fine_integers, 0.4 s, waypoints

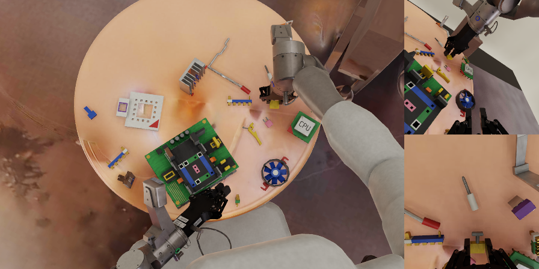R 430 -262 27, 0 0 -100, -33 -94 0, 23. L 240 -57 147, 44 -86 -27, -56 -49 67, 13. Camera 113 32 1304, 22 -7 -97, -30 -95 0
42959,-26166,2723,30930,-5323,58,2298,23964,-5691,14703,19102,-3243,8751,1255

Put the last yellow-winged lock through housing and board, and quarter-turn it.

42936,-23605,6144,31837,-6305,340,928,30999,-2219,20203,19449,-2176,10441,1208
